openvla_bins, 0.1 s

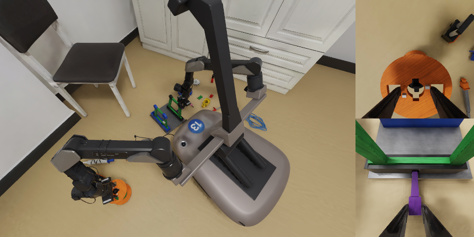R 38 -98 1279, -17 65 74, -66 -63 41, 21. L -349 402 831, 15 47 87, -34 -80 49, 52. Camera 1061, 0 -53 -85

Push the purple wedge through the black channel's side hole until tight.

127 129 127 128 127 129 0 128 128 128 128 128 128 27
